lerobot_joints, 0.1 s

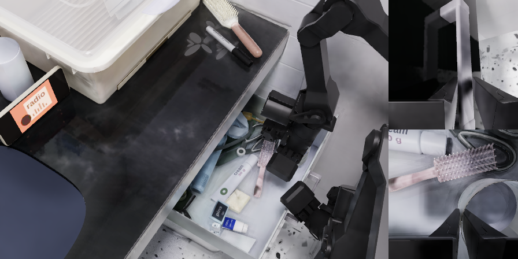R joints 9 147 38 26 2 9, 248 -199 107, 14 -2 -99, 0 -100 2, 1. L joints -75 165 45 71 -22 35, 157 -95 108, 52 -49 -70, -80 2 -60, 13. Camera 142 396 1053, 30 -47 -83, -85 -53 0
{"right_j1.pos": 8.7, "right_j2.pos": 147.0, "right_j3.pos": 38.1, "right_j4.pos": 26.3, "right_j5.pos": 2.3, "right_j6.pos": 8.7, "right_grip.pos": 1, "left_j1.pos": -74.7, "left_j2.pos": 164.9, "left_j3.pos": 44.9, "left_j4.pos": 71.4, "left_j5.pos": -21.5, "left_j6.pos": 34.8, "left_grip.pos": 15}

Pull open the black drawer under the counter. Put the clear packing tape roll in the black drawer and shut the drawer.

{"right_j1.pos": 8.7, "right_j2.pos": 152.4, "right_j3.pos": 40.6, "right_j4.pos": 29.0, "right_j5.pos": 2.2, "right_j6.pos": 8.8, "right_grip.pos": 0, "left_j1.pos": -74.7, "left_j2.pos": 164.9, "left_j3.pos": 44.9, "left_j4.pos": 71.4, "left_j5.pos": -21.5, "left_j6.pos": 34.8, "left_grip.pos": 0}
